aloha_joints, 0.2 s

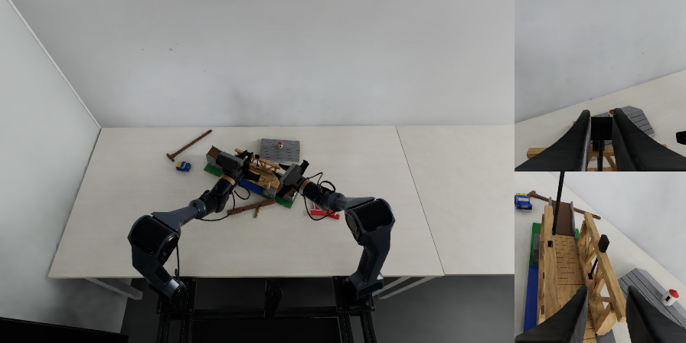R joints 22 106 -43 -31 -44 0, 407 -62 151, 72 64 -29, 70 -65 30, 30. L joints -33 97 -47 -8 -37 5, 418 53 233, 88 -45 -14, -46 -89 -2, 17. Camera -170 17 1070, 53 0 -85, -1 -100 -1
[-0.578, 1.692, -0.818, -0.136, -0.639, 0.081, 0.17, 0.389, 1.844, -0.750, -0.537, -0.768, 0.002, 0.30]

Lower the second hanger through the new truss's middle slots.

[-0.577, 1.701, -0.812, -0.139, -0.641, 0.081, 0.00, 0.389, 1.844, -0.750, -0.537, -0.768, 0.002, 0.30]
